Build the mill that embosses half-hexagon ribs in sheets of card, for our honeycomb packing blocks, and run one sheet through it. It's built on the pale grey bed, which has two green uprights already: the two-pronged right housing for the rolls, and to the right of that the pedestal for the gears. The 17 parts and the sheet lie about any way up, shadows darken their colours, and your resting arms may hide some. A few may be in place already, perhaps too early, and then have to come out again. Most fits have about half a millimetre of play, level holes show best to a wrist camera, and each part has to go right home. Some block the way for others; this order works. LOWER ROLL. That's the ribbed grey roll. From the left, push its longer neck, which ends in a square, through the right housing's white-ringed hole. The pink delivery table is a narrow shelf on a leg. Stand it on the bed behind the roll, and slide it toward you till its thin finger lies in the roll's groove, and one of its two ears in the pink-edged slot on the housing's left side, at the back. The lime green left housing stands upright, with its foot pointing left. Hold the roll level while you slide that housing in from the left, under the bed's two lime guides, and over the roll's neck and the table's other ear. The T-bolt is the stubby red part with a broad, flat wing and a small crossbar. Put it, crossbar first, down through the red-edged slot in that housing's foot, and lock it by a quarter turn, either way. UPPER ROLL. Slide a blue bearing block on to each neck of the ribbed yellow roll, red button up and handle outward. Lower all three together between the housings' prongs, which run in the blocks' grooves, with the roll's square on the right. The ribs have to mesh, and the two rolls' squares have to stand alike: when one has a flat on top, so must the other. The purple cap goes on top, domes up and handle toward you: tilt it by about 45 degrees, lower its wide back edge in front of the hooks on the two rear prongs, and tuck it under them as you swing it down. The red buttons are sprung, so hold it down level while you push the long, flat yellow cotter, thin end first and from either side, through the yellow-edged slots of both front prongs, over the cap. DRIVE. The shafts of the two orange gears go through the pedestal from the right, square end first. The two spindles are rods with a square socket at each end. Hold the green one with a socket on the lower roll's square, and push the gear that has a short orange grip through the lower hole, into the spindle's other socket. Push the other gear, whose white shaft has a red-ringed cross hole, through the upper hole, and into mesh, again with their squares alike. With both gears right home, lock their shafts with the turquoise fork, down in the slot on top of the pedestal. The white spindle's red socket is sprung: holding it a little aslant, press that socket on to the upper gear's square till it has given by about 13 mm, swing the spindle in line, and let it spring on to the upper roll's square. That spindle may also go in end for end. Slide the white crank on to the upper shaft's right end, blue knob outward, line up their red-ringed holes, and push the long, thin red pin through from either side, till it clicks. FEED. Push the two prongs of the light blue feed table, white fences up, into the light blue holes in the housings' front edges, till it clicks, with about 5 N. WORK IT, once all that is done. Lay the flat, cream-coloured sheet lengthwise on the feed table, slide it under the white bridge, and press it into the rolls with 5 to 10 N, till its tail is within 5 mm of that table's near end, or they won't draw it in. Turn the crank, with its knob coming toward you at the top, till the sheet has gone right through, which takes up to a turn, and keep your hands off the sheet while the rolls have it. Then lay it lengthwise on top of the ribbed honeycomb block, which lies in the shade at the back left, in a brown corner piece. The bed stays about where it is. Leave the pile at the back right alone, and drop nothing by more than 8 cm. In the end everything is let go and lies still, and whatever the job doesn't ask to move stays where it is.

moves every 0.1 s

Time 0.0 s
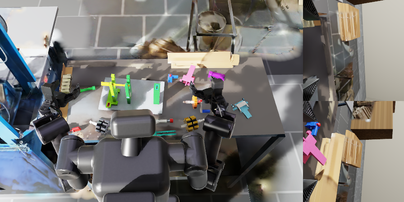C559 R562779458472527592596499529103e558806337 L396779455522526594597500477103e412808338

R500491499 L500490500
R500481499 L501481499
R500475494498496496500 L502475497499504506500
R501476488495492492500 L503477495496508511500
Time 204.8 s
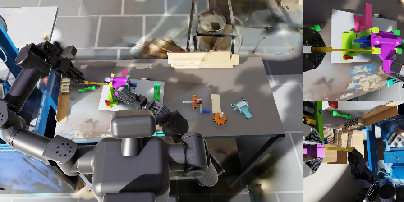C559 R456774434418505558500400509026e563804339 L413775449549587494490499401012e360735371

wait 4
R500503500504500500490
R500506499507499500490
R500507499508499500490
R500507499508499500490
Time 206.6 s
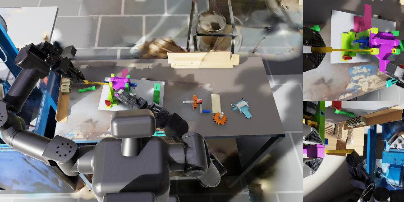C559 R456777433418498557500400497026e566804338 L413774449550587495490500400012e360735370

L505500500
L505500500
L506500500e500494499
L507500499e499493499
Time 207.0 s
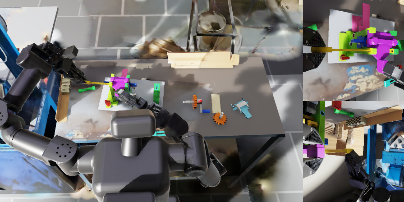C559 R456777433418498557500400497026e565804338 L416775449550586494490499400012e360734371

L506499499
L504499500
L505499500
L507499500
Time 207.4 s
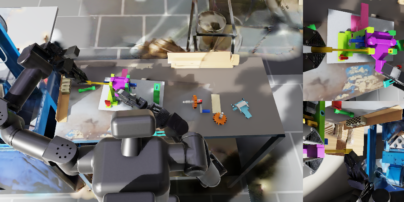C559 R456777433418498557500400497026e565804338 L417775448550586495491499400012e360733371

L508499500
L508499500
L508499499
L508500500
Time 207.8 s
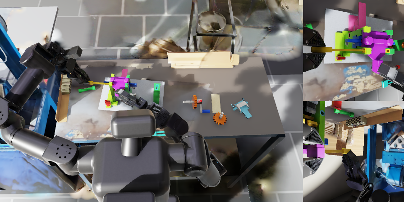C559 R456777433418498557500400497026e565804338 L420775448550586495491499400012e360733371

L508500500
L508499499
L507499499e500494500
L508499500
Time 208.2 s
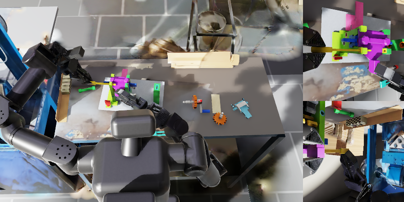C559 R456777433418498557500400497026e565804338 L423775448550586495491499400012e361733372

L507499500
L507499500
L508499500
L508499500
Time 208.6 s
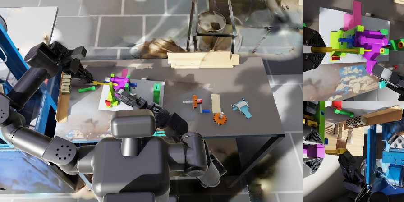C559 R456777433418498557500400497026e565804338 L425775448550586495491499400012e361732373

L508499500
L508500499
L508500499
L507499500
